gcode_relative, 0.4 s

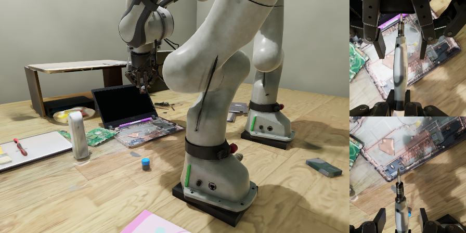R 424 84 252, -30 30 -91, -71 -71 0, 51. L 378 134 244, 21 -23 -95, -71 -71 1, 17. Camera -290 772 437, 58 -74 -32, -79 -62 0

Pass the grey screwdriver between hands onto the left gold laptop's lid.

T1 G91 G1 X2.9 Y-38.1 Z1.2 A-1.6 B-1.5 C-2.3 S87.3
T2 G91 G1 X22.0 Y41.8 Z-15.4 A0.1 B-0.2 C1.9 S0.1
